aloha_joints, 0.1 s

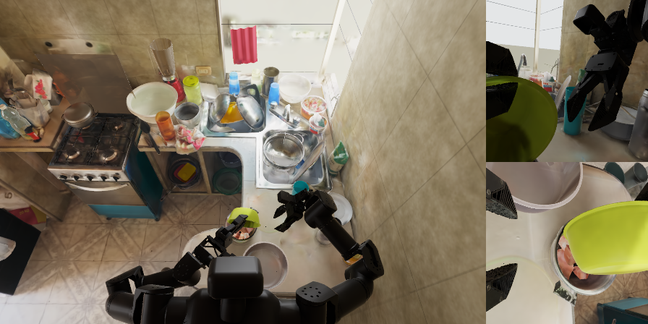R joints -46 -53 46 -104 -13 40 80, 427 -174 148, -13 56 -82, 99 0 -16, 59. L joints -21 50 -65 -141 -56 37 -16, 416 -32 249, 74 -65 -17, -18 5 -98, 6. Camera -86 -39 1411, 57 2 -82, 1 -100 -1
[-0.362, 0.878, -1.137, -2.457, -0.970, 0.639, -0.277, 0.07, -0.797, -0.933, 0.794, -1.819, -0.227, 0.699, 1.394, 0.63]

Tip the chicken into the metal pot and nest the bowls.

[-0.432, 0.835, -1.102, -2.524, -0.894, 0.676, -0.505, 0.00, -0.797, -0.933, 0.794, -1.819, -0.227, 0.699, 1.394, 0.64]
